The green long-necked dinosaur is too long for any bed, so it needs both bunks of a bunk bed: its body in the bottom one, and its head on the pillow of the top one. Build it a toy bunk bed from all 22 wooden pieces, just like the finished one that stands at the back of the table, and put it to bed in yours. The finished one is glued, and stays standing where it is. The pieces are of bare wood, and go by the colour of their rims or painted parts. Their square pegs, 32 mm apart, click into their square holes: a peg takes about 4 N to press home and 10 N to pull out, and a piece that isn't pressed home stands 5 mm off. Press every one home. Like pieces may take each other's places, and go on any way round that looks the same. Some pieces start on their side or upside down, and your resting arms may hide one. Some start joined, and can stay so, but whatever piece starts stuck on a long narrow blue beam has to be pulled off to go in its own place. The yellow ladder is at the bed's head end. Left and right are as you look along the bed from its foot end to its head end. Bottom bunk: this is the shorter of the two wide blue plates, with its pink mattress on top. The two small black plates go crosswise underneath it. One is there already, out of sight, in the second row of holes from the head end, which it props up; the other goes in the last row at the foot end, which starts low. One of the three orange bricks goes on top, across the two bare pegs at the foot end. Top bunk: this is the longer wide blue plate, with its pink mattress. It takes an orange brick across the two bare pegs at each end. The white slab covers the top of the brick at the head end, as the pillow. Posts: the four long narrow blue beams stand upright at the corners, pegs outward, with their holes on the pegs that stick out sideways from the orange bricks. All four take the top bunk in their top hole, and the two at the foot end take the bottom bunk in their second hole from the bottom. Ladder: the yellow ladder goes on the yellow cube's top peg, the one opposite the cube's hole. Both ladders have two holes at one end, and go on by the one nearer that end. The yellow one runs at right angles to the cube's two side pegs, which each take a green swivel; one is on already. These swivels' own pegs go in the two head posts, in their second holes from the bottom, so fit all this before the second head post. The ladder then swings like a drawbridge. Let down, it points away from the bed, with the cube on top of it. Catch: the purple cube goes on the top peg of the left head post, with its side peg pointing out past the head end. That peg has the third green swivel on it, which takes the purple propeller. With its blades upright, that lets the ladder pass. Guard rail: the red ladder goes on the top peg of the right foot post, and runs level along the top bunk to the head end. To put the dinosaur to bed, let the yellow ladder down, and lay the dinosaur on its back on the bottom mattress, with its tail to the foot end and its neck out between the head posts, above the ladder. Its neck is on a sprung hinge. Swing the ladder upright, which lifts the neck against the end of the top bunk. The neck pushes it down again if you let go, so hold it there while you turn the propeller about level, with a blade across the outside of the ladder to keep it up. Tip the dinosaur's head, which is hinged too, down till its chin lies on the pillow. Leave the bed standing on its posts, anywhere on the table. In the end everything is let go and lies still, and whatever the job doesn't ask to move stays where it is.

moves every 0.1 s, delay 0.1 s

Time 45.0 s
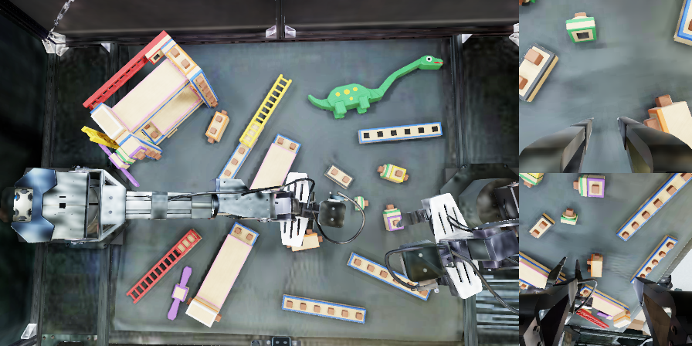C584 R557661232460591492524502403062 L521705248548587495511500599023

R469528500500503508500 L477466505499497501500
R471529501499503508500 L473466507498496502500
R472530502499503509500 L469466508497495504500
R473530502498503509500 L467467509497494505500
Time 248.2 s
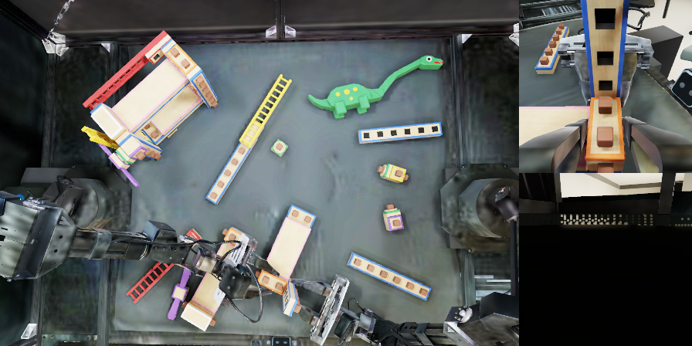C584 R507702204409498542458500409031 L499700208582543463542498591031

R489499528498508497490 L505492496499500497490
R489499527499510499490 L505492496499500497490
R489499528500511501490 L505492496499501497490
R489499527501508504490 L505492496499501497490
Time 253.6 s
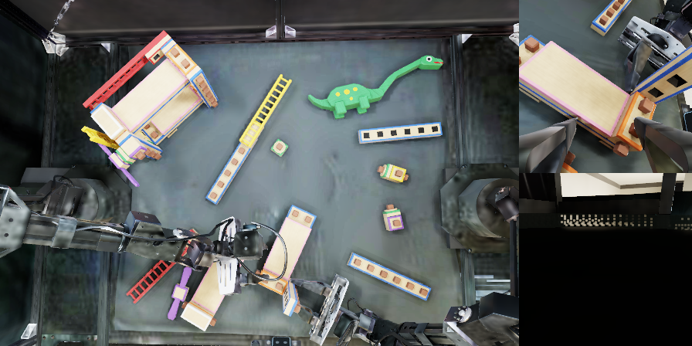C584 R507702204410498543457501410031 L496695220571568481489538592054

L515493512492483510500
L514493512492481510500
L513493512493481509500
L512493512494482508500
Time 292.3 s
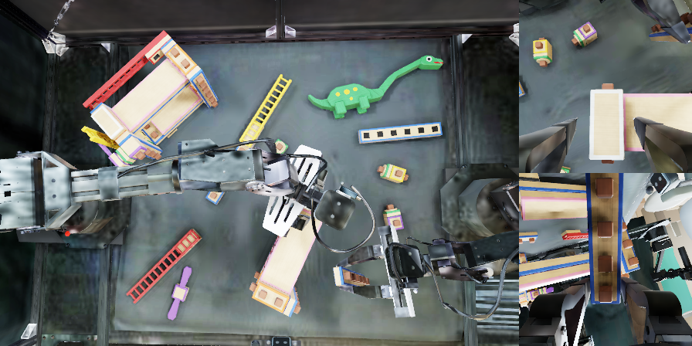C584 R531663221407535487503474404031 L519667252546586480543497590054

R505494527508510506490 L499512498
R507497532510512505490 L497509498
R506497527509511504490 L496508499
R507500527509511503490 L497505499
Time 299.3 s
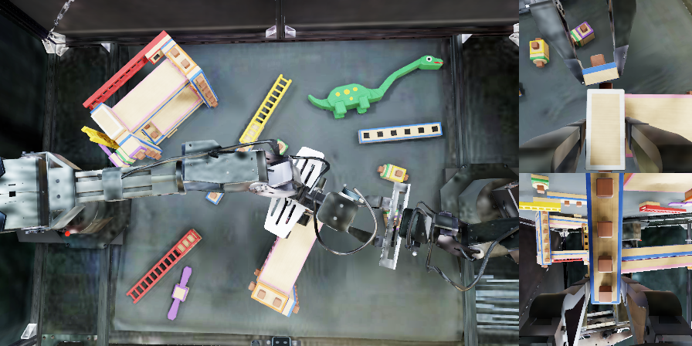C584 R530665246406524523476497403031 L519666251545587479544498590031

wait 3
R499500500
R498500500
hold
hold
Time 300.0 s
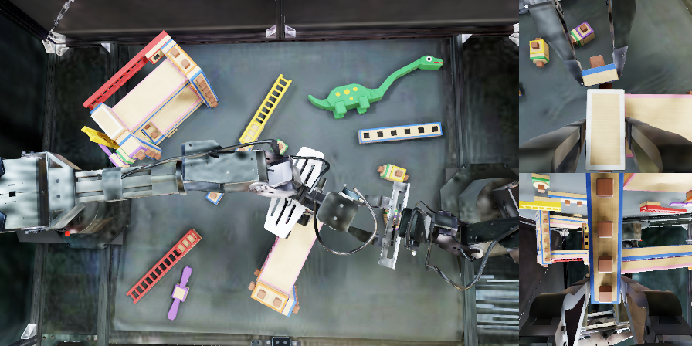C584 R530665247406524523476497403031 L519666251545587479544499590031

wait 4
R501499500
R502499499
R500502495
R499503493
R499502492
R500503492
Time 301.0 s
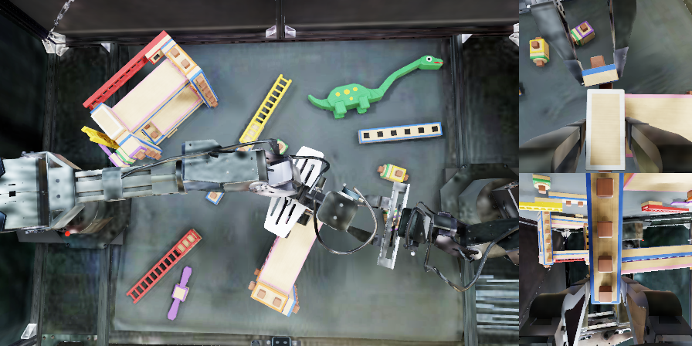C584 R530666246406524524474497403031 L519666251544587479544499590031

R500504493
R500506494
R500507493
R501508492
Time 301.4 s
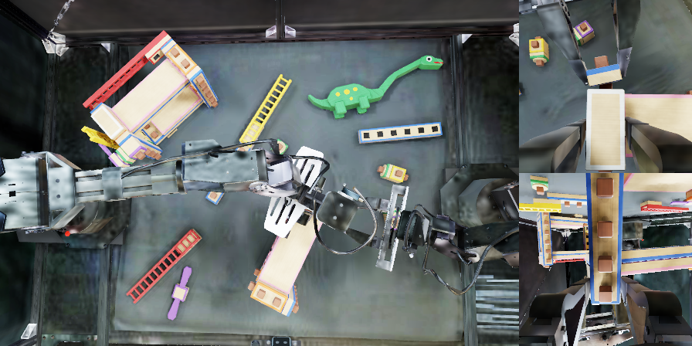C584 R529666246406523525473496404031 L518666251544587479544499590031

R502508491
R502507491500498498490
R503507492500497497490
R502506492500497498490
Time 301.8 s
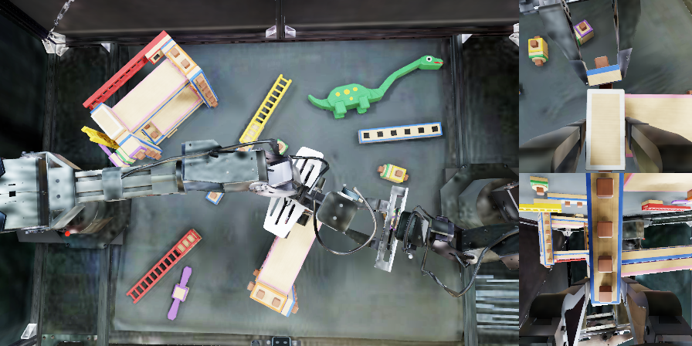C584 R529667245406523526473495404031 L518666251544587479544499590031

R502505493501497498490
R502504494
R502504494
R502503494
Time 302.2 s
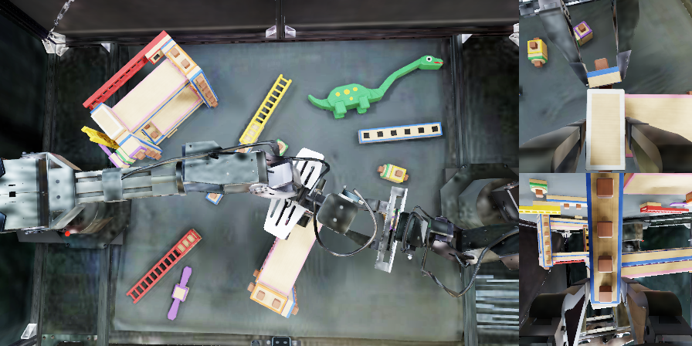C584 R529667245406524525473496404031 L519666250544587479545499589031

R502504494 L500501502
R502503495 L500500502
R501503496501499499490 L500500502
R500502497501501499490 L500501502
R499502497501503500490 L500501502
R499502498501504501490 L500501502
R499502497502504502490 L500501502
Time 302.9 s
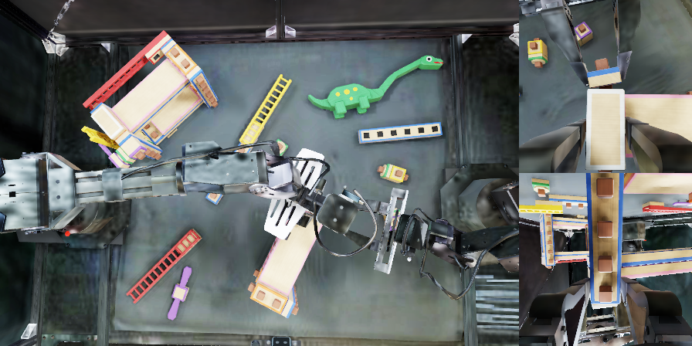C584 R529667245407523529470497405031 L519666250544587479545499589031

R498501498502504503490
R498501498503504503490
R499500499503504503490
R499499499504503504490
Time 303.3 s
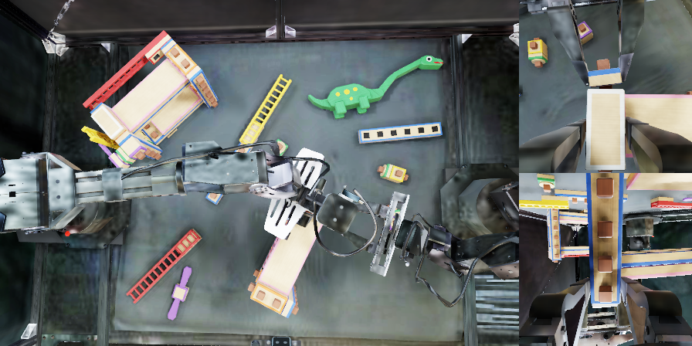C584 R529668245408518535465500406031 L519666250544587479545499589031

R498499499504503504490
R499499500504503504490
R499498501503503504490
R498497500502503505490
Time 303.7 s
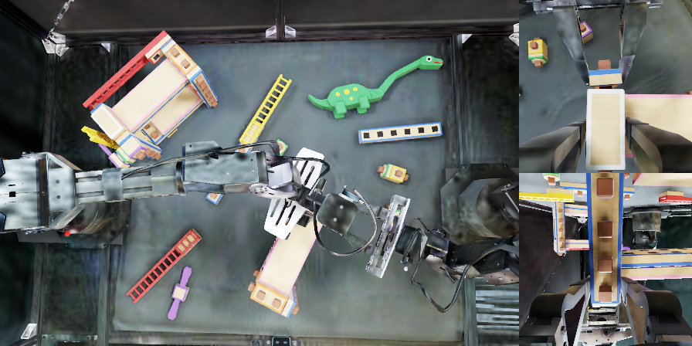C584 R529668245409513538462502408031 L519666251544587479545499589031

R498498501501503506490
R498497501500504507490
R499497501499504507490
R499498501499504507490
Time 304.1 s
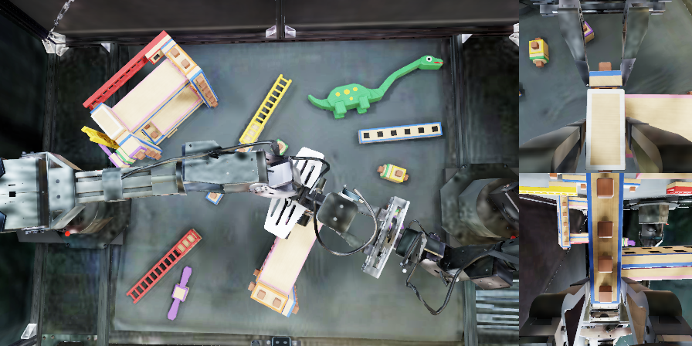C584 R528668246410506543457500410031 L519666251545587479544498590031

R500497501498503507490
R500498502500502504490
R500498503502501501490
R500498502
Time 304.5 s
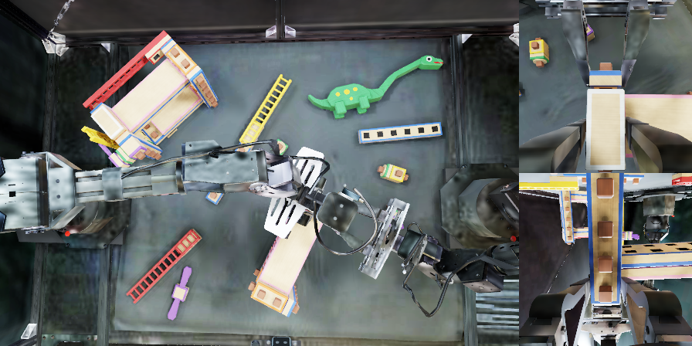C584 R528668246411502545455499411031 L519666251545587479544498590031

R500498502
R500497502
R500497502
R500498502
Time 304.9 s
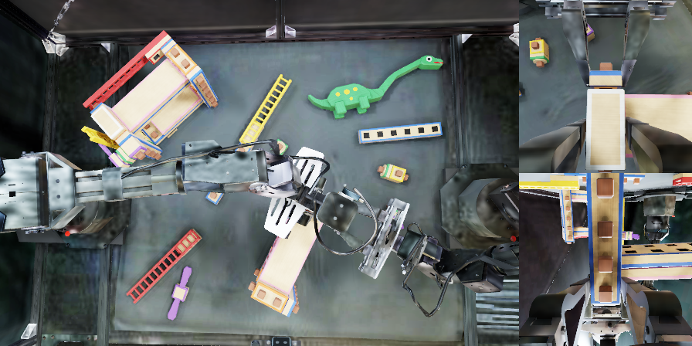C584 R528668246411501545455500411031 L519666251545587479544498590031

R500498502
R500498502
R500498501
R500498502
R500498501
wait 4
R497499505500502500490 L503499490500501498490
R494499510 L507496481499502496490
R494498511 L508494479499502495490
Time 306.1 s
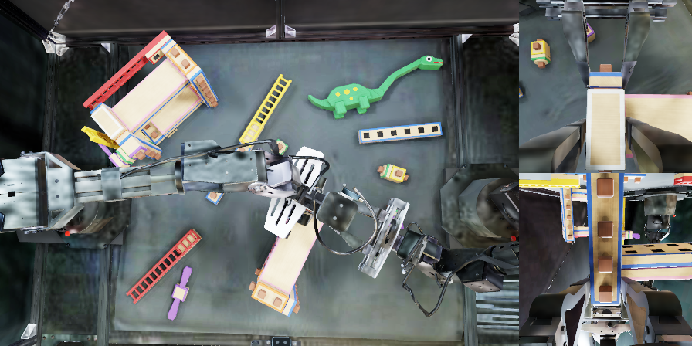C584 R528667247411501546454501411031 L519666251546587480544498590031

R496499510499500500490 L508494475498503495490
R497499509498502499490 L508494475498503496490
R498499509498504498490 L509495476499504496490
R498500509499506500490 L509494476499504495490
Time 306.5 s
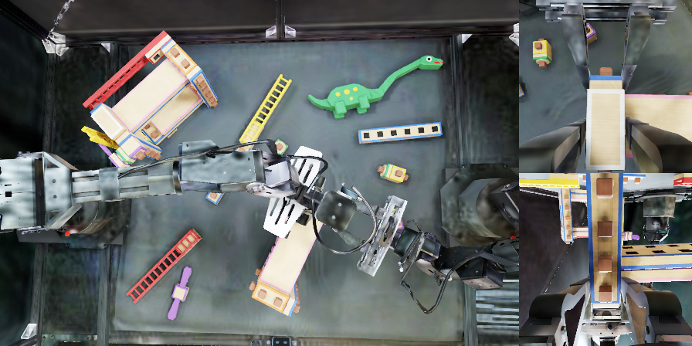C584 R527667247410502544456501410031 L519666251546586480543498590031

R498500509500508502490 L509494475498504496490
R498500509501505504490 L508495476498504496490
R498500508501502505490 L508494475498504496490
R498500508499500502490 L508495475498504496490
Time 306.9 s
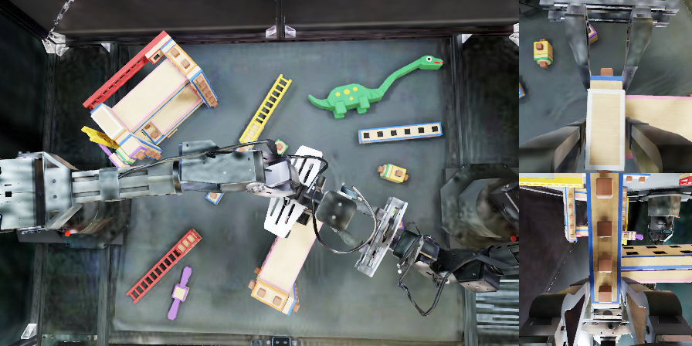C584 R527667247412500547453501412031 L519665252547586480543497590031

R498500508498499499490 L508495475498504496490
R498500508498501499490 L508495475499504496490
R498499508499503500490 L508495475498504496490
R499499505500503500490 L506497481499503497490
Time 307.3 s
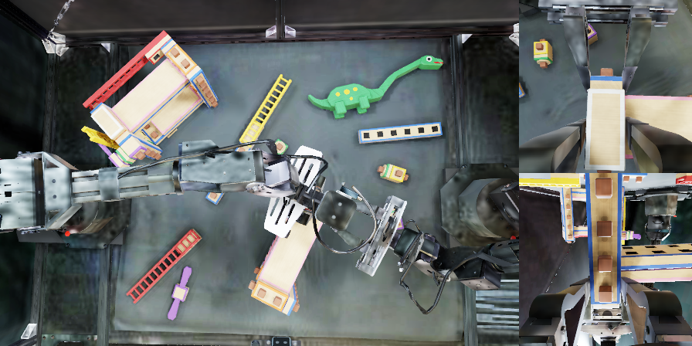C584 R527667247411501545455500411031 L519665252547586480543498590031

R500500503500502500490 L504498487499502499490
R500500501499501500490 L502499490
L502500490500502500490
R500501500 L501500492
R500501499 L500501495500501501490
R500501498500500500490 L499502498
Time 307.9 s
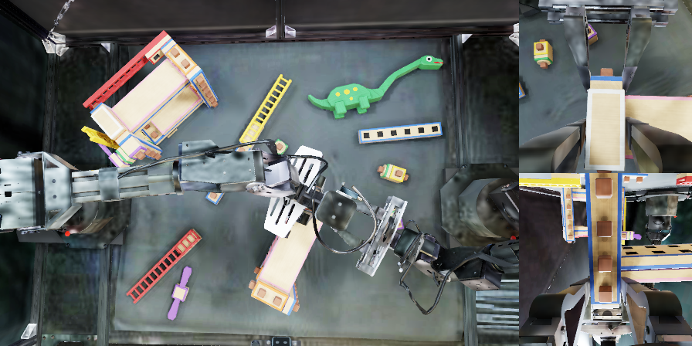C584 R527667247411502546454501411031 L519665252547586480543497590031

R501501497 L498502501501501502490
R501501496500499500490 L497503502
R501501496 L497503503501500502490
R501501496 L497503504
R501501496 L497503503
R501501496 L497503503
R501501496 L497503503
R501501497 L497503503
R501502496 L497503503
R501502496 L497503503
R501502496 L497503503
R501501496 L498502500
R501501496 L499502498500501501490
R501501496 L499507498
R501501497 L498512499
R501501497 L498512499
R500501497 L498511500
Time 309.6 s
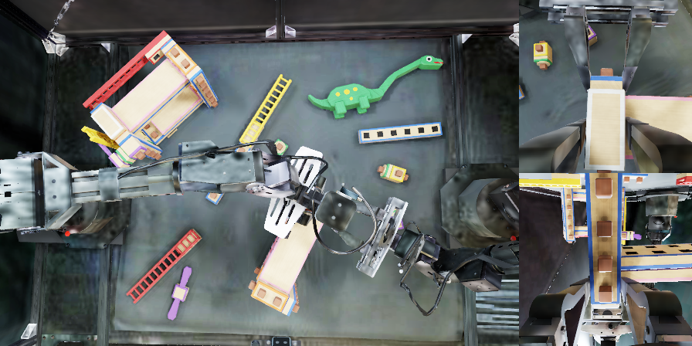C584 R527667247411502546454501411031 L519666251548586480543497590031

R499501499 L498510500501501502524
R498500501 L498510500501501502524
R498505501 L494503502501501502521
R499510502 L491495502
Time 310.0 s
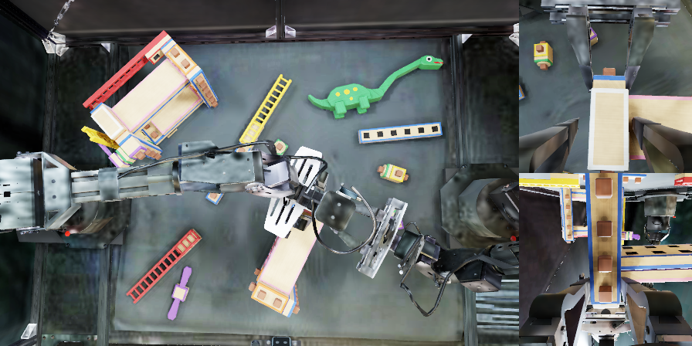C584 R527667246411501545455501411031 L519666251548586480543497590052

R500509503 L488487504
R500505504 L487483504
R500503504500501499524 L487481504
R500503504500501499524 L487480504
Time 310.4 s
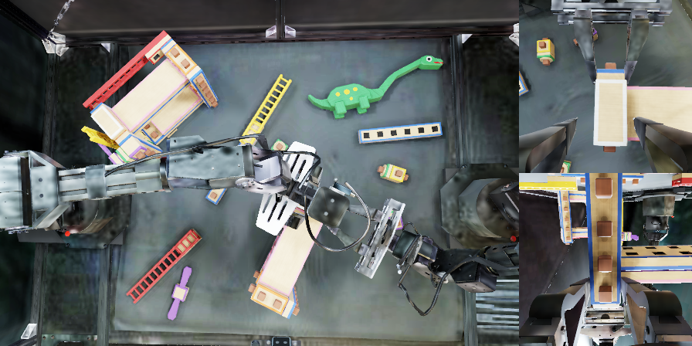C584 R527669246411501545455499411033 L515660253547586480543498590054

R507503499500501499520 L482475502501499498500
R514503496 L477471502502498496500
R513503496 L481480499502499497500
R514502497 L478486498503498495500
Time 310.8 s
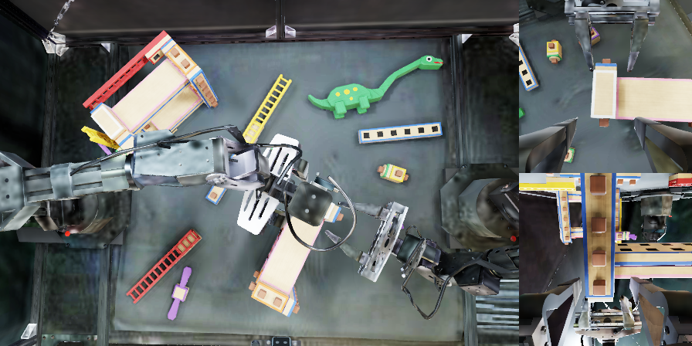C584 R529669243410501544456499410053 L508650254551584483541494591054

R516502498 L473488496503496493500
R519502496 L468484494504495490500
R521496496 L465486492504496489500
R522490496 L464490491504497489500
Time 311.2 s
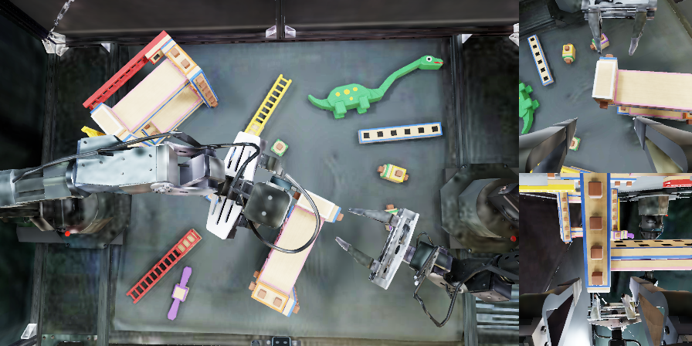C584 R534668240410501544456499410053 L498642254563577490533485593054

R523486496 L463493492504497489500
R515478498501502498500 L463497493503498489500
R508469501501502498500 L464501493503499489500
R503463503500503498500 L465503495502498489500
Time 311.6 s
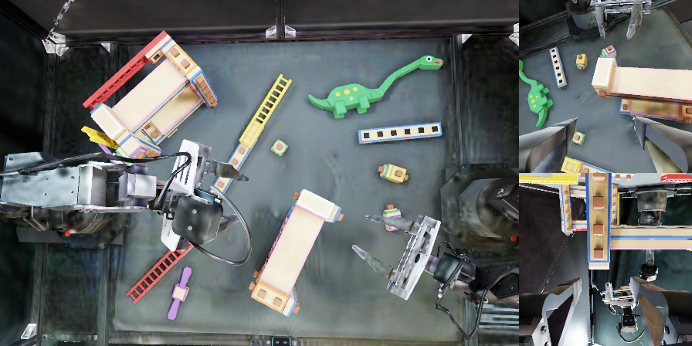C584 R540662238410500544456501410053 L485637253574567495526478594054

R492463505499499497500 L465508495502499489500
R482466507499496496500 L465512494502499489500
R477469512500495496500 L468513495502500490500
R472477517502494495500 L468518494502501490500
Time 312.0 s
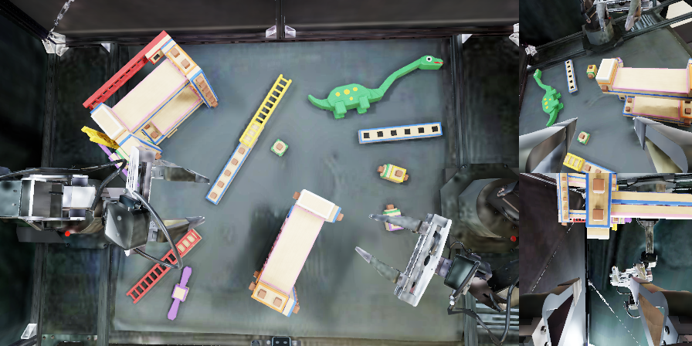C584 R536648240409504541459503409053 L470635252587550500517472594054

R468484519504492494500 L467522495502501489500
R471489519505493494500 L473522494501501491500
R473497524507492491500 L487519495502502496500
R474503528508491489500 L498516496
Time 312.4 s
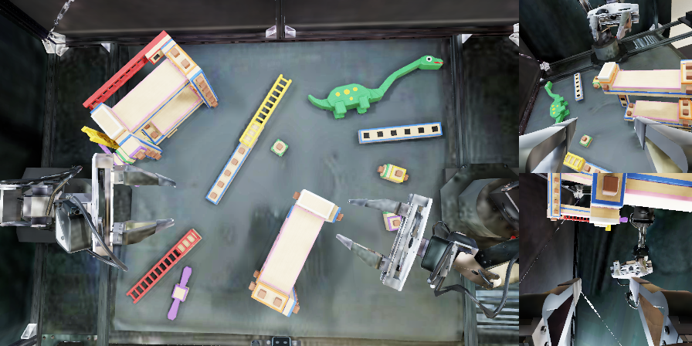C584 R528645245406509533467510406053 L459637251593536500512469594054

R480504526506494491500 L504514497502501504500
R486508529505495490500 L506513497501501505500
R489512530506493487500 L506514497501501505500
R492511530505496488500 L506514497501501505500
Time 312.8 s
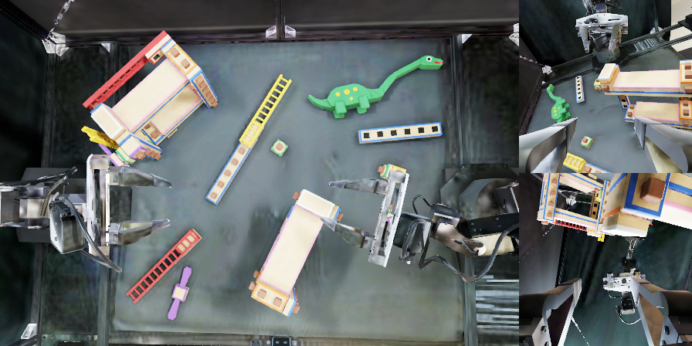C584 R521649254405520524481522404053 L459638251594535500511469594054

R498512534505497488500 L505512497501501504500
R501515532505496486500 L504508498501501503500
R502512528503498489500 L502504499
R506512528502499489500
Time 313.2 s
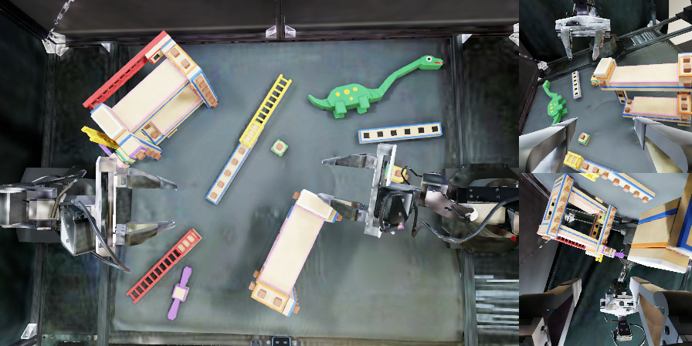C584 R522654264408533522488531406053 L460641250592538500513468594054

R508515527502498488500
R515518534501499485500
R519519536500499485500
R519518532500500486500
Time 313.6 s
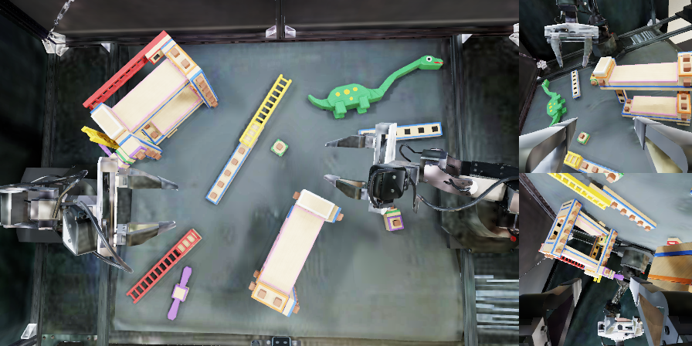C584 R526661273414547519498535406053 L460641250592538500513468594054

R522516530499500486500
R525516528498500486500
R527518528498501485500
R530516527497502486500
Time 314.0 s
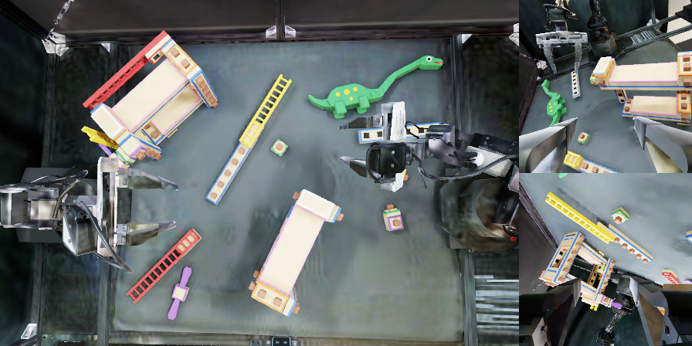C584 R534666281422559519505535407053 L460641250592538500514468594054

R532516524496502486500
R534515524495502486500
R523509517497502491500
R524507514496502491500
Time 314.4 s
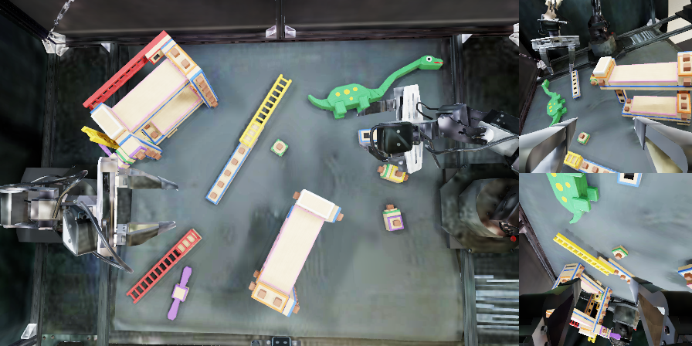C584 R546673289434573518510531405053 L460641250592539500514468594054

R528509513495502490500
R537512516494503488500
R526506513495503492500
R527505510494503492500
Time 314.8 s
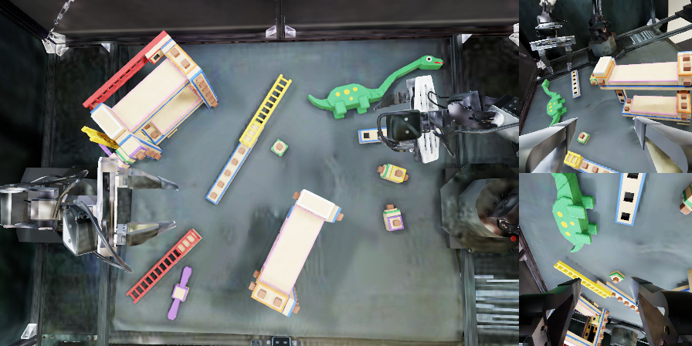C584 R556677293445582515512526404053 L460641250592539500514468594054

R531506508493502491500
R539508510492504489500
R526504508494503493500
R527504504494503492500
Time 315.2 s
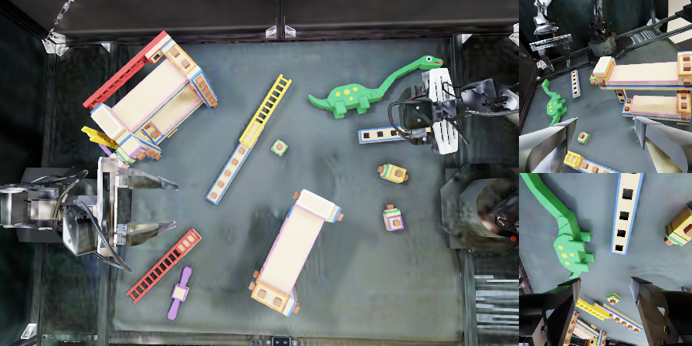C584 R565679295454588511513519403053 L460641250592539500514468594054

R532505502492503491500
R540505503491505490500
R539512501490505490500
R536518499490505491500
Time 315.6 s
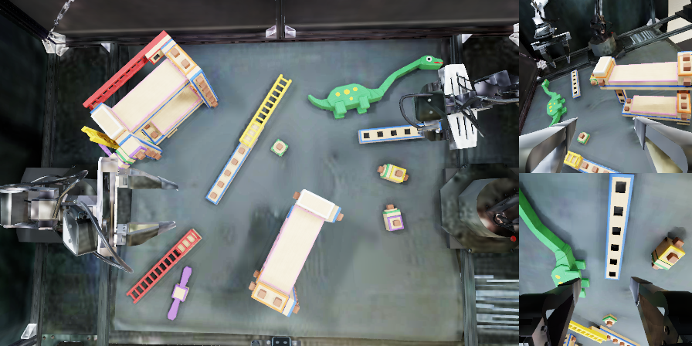C584 R579682296467594505511509401053 L460641250592539500514468594054

R532520497491504492500
R522516496492503495500
R511518496495502498500
R502521495496501500500
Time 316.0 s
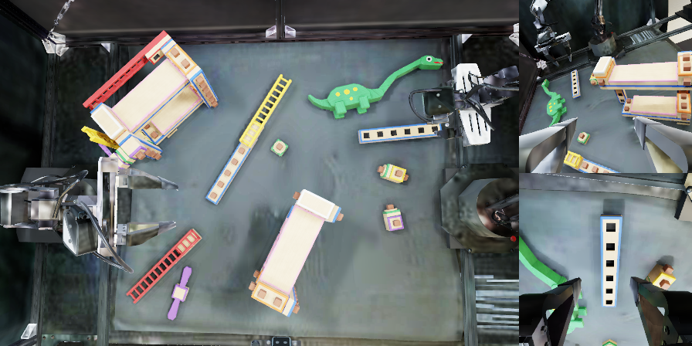C584 R586687296475597500509503400053 L460641250592539500514468594054

R500521497497502501500
R499519496497501501500
R498516496497501501500
R498513496497501501500
